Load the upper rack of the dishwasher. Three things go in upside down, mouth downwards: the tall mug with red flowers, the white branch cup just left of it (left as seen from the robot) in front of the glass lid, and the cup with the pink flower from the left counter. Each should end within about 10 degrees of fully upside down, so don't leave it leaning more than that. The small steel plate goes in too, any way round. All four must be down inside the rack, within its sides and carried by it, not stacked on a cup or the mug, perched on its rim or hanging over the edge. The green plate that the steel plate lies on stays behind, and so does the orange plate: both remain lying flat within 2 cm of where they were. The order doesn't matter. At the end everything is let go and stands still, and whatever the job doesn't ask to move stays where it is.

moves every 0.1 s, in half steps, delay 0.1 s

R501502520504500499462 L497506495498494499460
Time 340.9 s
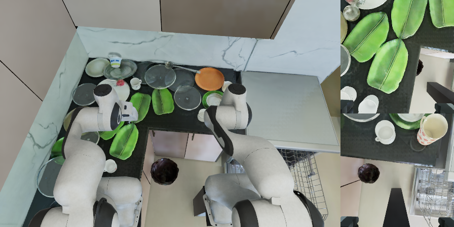C561 R564742369501600495600499503078e568653257 L433736366500600501600500505078e439652250

R499506539508498500462 L496512491495488497460
R498522577512498499477 L487528479488478495472
R499540605510498500500 L478544468482468492494
R497564634503496497512 L466566455474456488509
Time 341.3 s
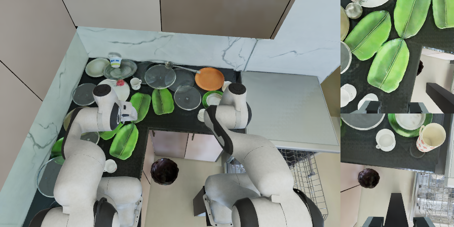C561 R564742375501600503600499503041e568651263 L432738365501600499599499513034e440652251

R498584655497494497500 L458582446470448487500
R499598667493494496500 L453594439466442486500
R498608673491494496500 L450600438463440484500
R499612675491492496500 L448602436463438482500
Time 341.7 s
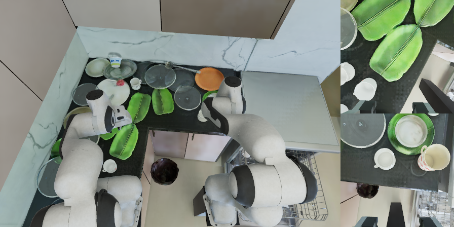C561 R563751395501600504600499503040e567647286 L424749357508599487592498538034e441650256

R499612675493492496500 L448604436463438482500
R499608677493492496500 L448602438463440482500
R499606677495492495500 L451600442465442484500
R500602673497492495500 L457592451468448485500
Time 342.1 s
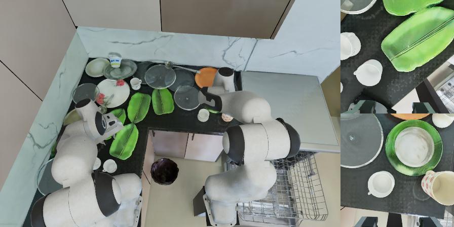C561 R563764417502600501600498505040e566651315 L416762347522594474577499564034e439647267

R501600666501494496500 L463584456470454487500
R501598631501494498500 L471572464475462490500
R500598601 L475560473479468491500
R502582561 L482544484484478494500
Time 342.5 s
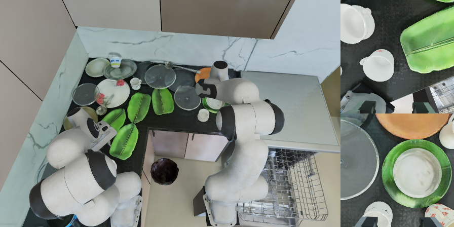C561 R562777435502600501600497506040e566660335 L410773340533589468563504577034e435645277

R505566536497496497500 L486532491488484495500
R505542521 L491522498493490496500
R504522516 L495514503495492497500
R505510513 L497510505498494499500
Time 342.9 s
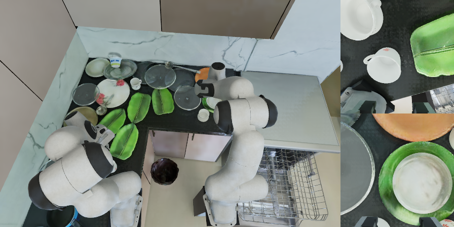C561 R562784438503600499600497507040e565665342 L409776338536587466559507580034e433645282

R505506511 L499508506
R504508509 L499508504
R504508507 L501508504
R503510505 L499508504
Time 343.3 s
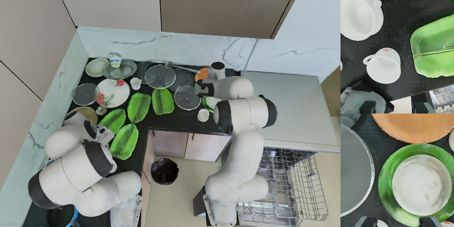C561 R562784439503600500600497507040e565666342 L409776338536587467558507581034e433645283

R503508505 L499506502
R503506503 L499504502
R503504503
hold
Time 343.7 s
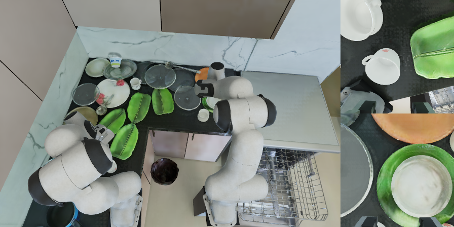C561 R563785440504600499600496508040e565667343 L409777339537586466558507581034e432645285

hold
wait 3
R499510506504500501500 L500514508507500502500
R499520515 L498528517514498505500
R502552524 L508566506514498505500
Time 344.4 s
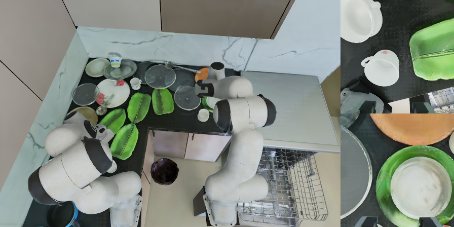C561 R563786441504600501600496508040e565668345 L408778340536588469556506583034e431645287

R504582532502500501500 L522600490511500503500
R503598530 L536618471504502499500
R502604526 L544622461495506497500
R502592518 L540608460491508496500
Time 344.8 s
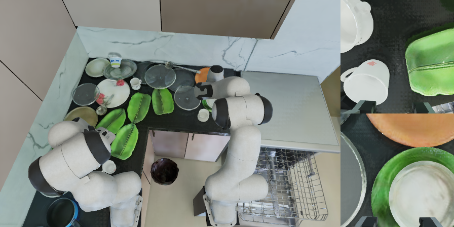C561 R563797444504600502600496508040e565673350 L410791339536590475553502585034e428647296

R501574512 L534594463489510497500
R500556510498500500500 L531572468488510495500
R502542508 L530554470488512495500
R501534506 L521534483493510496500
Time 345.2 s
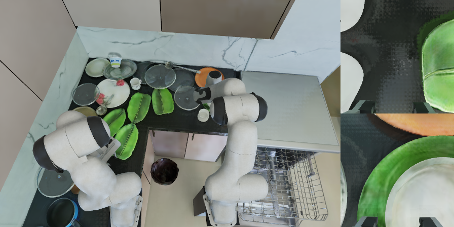C561 R563808444503600501600497508040e565680355 L415803333538587469554507584034e425650309

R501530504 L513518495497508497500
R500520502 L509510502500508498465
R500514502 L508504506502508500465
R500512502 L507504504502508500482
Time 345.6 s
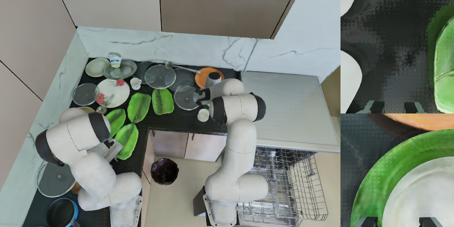C561 R563810444503600501600497508040e565682357 L415805331538586467555508583000e424652313

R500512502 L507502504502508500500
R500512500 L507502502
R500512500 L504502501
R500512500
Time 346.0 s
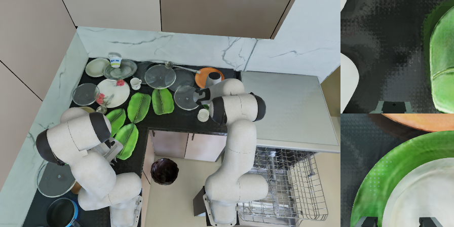C561 R563810444503600501600497508040e565682357 L416805332537587466558507581000e424652313

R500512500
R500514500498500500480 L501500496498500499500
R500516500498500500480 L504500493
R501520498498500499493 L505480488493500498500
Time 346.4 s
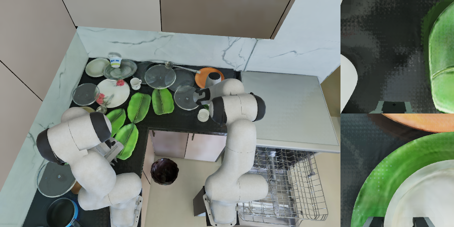C561 R563811445503600501600497508014e565683357 L416805332537586466558507581000e425652313

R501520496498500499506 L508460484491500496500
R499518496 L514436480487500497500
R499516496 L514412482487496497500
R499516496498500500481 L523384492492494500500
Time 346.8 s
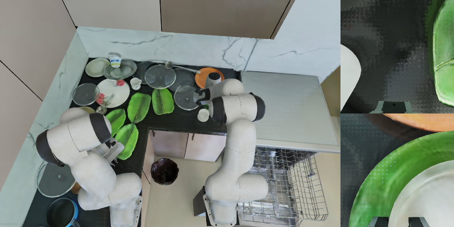C561 R563811445504600501600496508019e565683357 L418801330539583461559510580000e426650308

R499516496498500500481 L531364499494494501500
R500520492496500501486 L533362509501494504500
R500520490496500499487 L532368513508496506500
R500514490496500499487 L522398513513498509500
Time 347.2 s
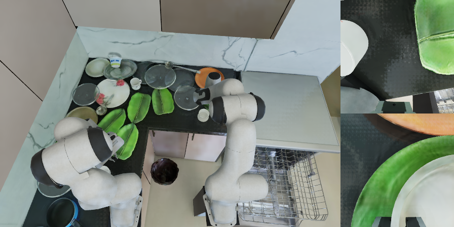C561 R563811445504600502600496508014e565683357 L422785334541582461558510581000e431646292

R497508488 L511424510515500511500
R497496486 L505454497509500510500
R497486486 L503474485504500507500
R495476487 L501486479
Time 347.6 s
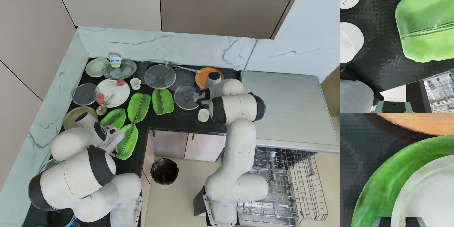C561 R563811445504600502600496508014e565683357 L423776338539586468558504581000e435645279

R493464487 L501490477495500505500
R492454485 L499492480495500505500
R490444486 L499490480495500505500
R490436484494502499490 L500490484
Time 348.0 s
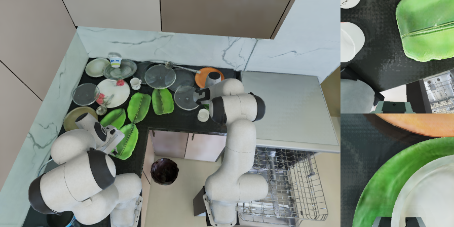C561 R563810446504600502600496509013e565682357 L423776337538586467558506581000e435645277

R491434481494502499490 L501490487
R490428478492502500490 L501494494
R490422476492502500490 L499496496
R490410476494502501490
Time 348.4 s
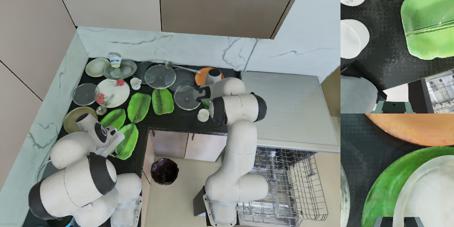C561 R563804446504600500600496509010e565679354 L423775335537587466558507581000e436646274

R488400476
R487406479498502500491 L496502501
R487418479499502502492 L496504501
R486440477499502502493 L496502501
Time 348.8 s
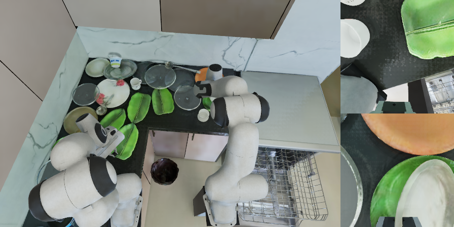C561 R563794448504600502600495509007e565675351 L423775335537587466558507581000e436646273

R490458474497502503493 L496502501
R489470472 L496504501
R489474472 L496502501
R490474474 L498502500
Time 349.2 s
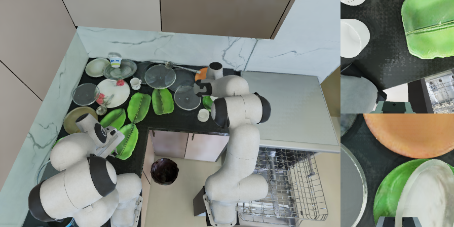C561 R562792447504600502600495509007e565673350 L423775335537587467558507582000e436646273

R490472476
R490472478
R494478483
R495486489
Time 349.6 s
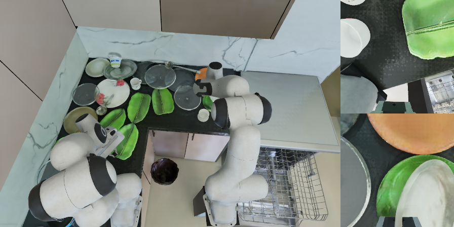C561 R561789445504600500600496509007e565671348 L423775335537586466557507582000e436646274

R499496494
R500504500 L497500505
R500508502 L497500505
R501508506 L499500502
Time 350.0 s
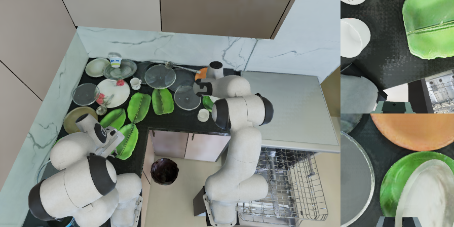C561 R561788443503600500600497508007e565670346 L423775335537586466557507582000e436646274

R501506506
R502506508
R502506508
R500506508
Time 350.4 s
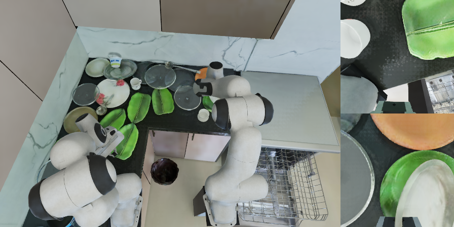C561 R561788443503600500600497508007e565670346 L423775335537586466558507581000e436646274

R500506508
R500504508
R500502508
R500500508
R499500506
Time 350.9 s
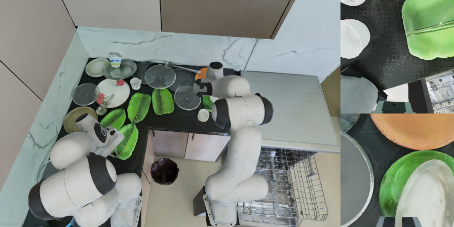C561 R561789444503600500600497508007e565670347 L423775335537586466558507581000e436646274

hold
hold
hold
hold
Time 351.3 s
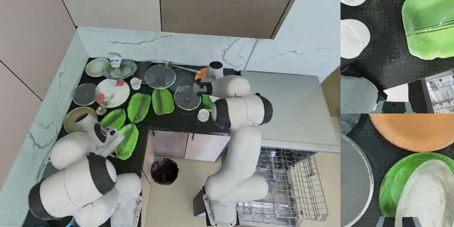C561 R561789444503600500600497508007e565670347 L423775335537586466558507581000e436646275

R502486491496500499493 L484510502505504503534
R506470482491498498493 L470522503509508504534
R514422480489502498493 L442548491512510505526
R522374478489506498493 L422572476511510503500
R542344478493522498493 L412592458506504501500
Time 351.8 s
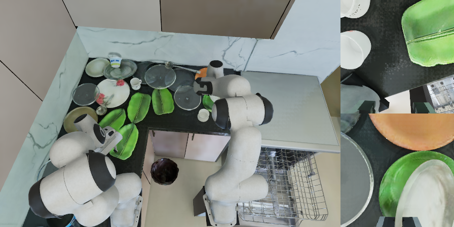C561 R562784444504600497600497507007e565668345 L416779336533589469561504579035e434646279

R559332471499538496493 L411604445502498500500
R596368446499560494493 L434604448498492499500
R625408423498578492493 L458602455494488499500
R652452396494592491493 L485592464491490498500
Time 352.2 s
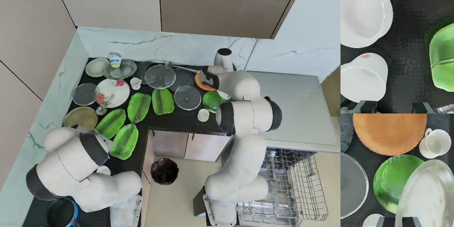C561 R574762443505600497598494482007e568661336 L405793328535589472559503581033e427647293

R666482376489600490493 L504582474491492498500
R667494365487604491493 L511564479489498498500
R664496362487606491493 L516550482489500497500
R656492362488606493493 L513532493491502498500
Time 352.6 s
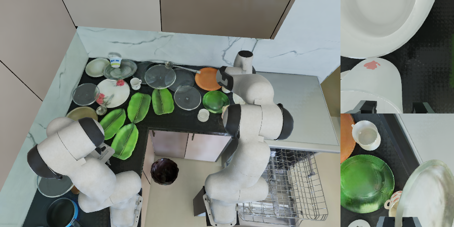C561 R601761428507599490575488435007e573657329 L406802322537587468558506582033e422650306

R650490363488606493493 L509520502
R639492362488608495493 L504510509500500502466
R631496361487608497493 L503506512502498501466
R619502360488608501493 L505504511502498501482
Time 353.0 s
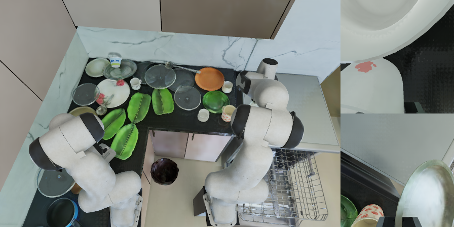C561 R626762411503598482530482406007e578655325 L407804321538586465558507581006e420651310

R610506360489608505493 L504504509500498502494
R602510358489606507493 L507502504498500500494
R593514356489606507493 L510502498496502499494
R584518354490606509493 L514478482489502497494
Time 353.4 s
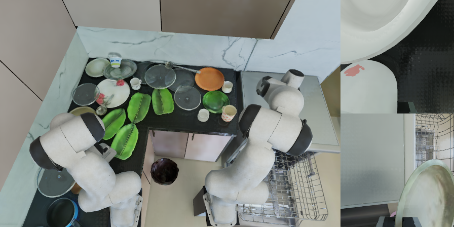C561 R646764391492597479476478405007e583655322 L408805322537586466559507581006e421651310

R576524354492606510493 L519454469482502494494
R569530350493606514493 L525408475482496492494
R562536347492606516493 L527366492486490493494
R558540346492606518493 L554314528496482484494
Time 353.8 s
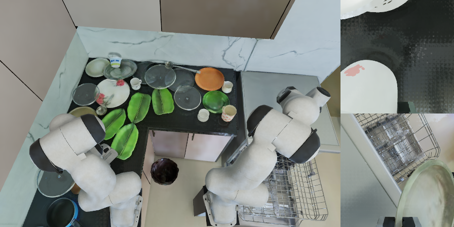C561 R661768370477596486432474432007e589655319 L411798319541580457560512579006e424649302

R556542347492604518493 L583278556504476474494
R557546351494606518493 L624292589510480463494
R559546354496606517493 L657322614510486454494
R560568358497604515493 L683370627504492450494
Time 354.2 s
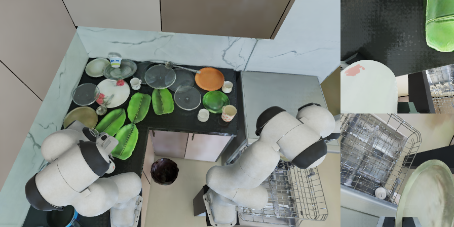C561 R672774347467594500408468478007e596657317 L425770332560572465552498585006e431645282

R563590359497602513493 L692406631497496445494
R547634371496588509493 L694428632488498443494
R535672382493576504493 L688438634484500440494
R506708412492556502493 L684444639481500439494
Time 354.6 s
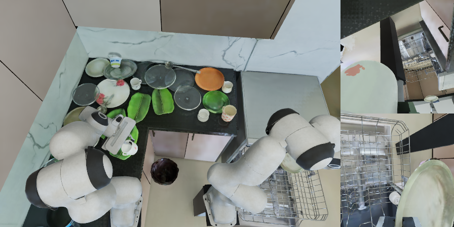C561 R682789326467593519410463524007e608664319 L457756352579552469546482587006e433646285

R481730439492540502493 L681446644481502439494
R457740465493524504493 L678448649483502438494
R446742480493516504493 L676448651485500438494
R444736489493510506494 L673448654485500438494
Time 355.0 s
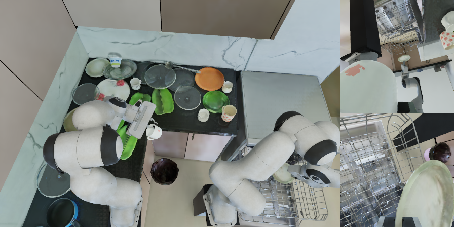C561 R676823318470593522418463543007e622682326 L487747373592523469537475590006e438649307

R449734492495508505494 L671448654485500438494
R455720492497504505494 L671448656487500439494
R463708492499502504494 L670448659487500439494
R472690494501498504494 L672448660485500440494
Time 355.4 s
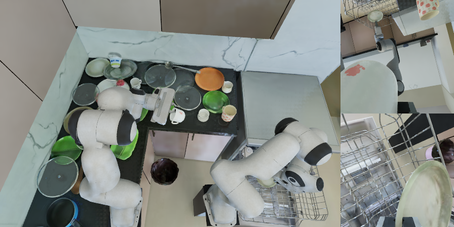C561 R665856317466592521422460548007e633705330 L516740395596493472525470592006e446660328

R481678498 L671448663485500440494
R490654502502496500494 L673456656486502444494
R497636503502496500494 L674462649490506449494
R505606503 L662474611495510462494
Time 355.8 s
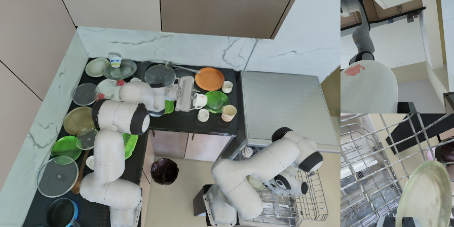C561 R660880317463590521424457548007e638726330 L544735415591465477513471595006e455676344

R511582502501494498494 L651484579500512473494
R517560502501496496494 L610486546504512483494
R519546502501496496494 L576478525505512488494
R519528502 L532472521506510492494
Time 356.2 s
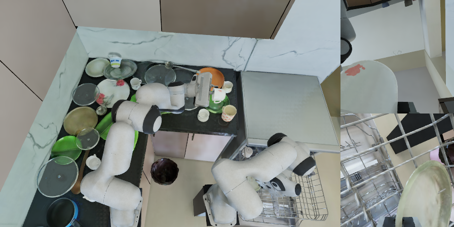C561 R659891317462590521423456547007e638737328 L566737420586456473514470594006e464692352

R516516500 L504468524503506497494
R515508501 L488468526
R512506499 L483470523
R510504500 L484470518
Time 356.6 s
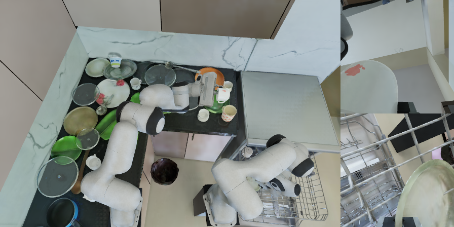C561 R660892318462590522423457546007e638740328 L569736421585455472514468594006e466696353

R507502496 L483472516
R503502495 L483476514
R501500496 L487484507
R501500496 L491492498
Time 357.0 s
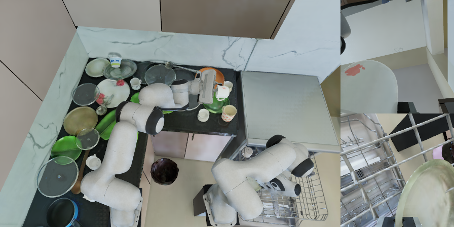C561 R661893318463590522422457546007e638740328 L567733424585455472514469594006e465696353

R501500496 L496496493
R501500496 L500498490
R499500496 L500498492
L501498494
